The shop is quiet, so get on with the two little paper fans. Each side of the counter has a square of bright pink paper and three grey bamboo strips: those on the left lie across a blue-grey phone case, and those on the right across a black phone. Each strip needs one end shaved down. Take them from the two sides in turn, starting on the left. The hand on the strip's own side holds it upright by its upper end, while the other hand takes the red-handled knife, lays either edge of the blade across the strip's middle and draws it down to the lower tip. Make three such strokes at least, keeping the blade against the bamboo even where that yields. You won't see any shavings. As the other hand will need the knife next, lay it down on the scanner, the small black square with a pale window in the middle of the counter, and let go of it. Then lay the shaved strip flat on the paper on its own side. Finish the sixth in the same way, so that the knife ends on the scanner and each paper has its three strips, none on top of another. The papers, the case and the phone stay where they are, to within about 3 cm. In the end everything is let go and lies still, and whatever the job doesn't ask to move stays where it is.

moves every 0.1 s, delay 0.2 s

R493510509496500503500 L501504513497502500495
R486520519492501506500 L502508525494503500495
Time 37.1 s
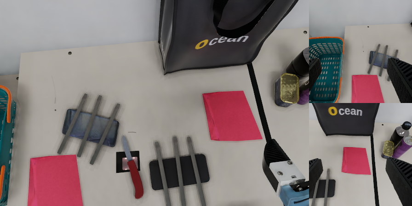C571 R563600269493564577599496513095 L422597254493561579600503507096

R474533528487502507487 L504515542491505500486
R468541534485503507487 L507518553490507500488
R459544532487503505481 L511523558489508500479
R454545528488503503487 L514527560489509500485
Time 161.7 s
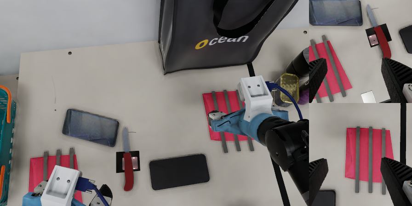C571 R550650296491588547599502516079 L461648250510588547597502476079

hold
hold
hold
hold
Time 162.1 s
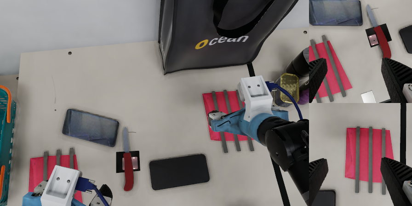C571 R550650296491588547599502516079 L461648250510588547597502476079

hold
hold
hold
hold
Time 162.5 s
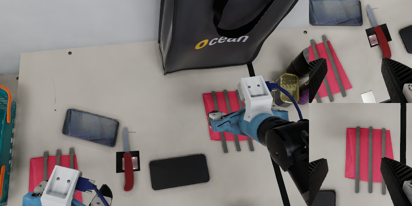C571 R550650296491588547599502516079 L461648250510588547597502476079

done
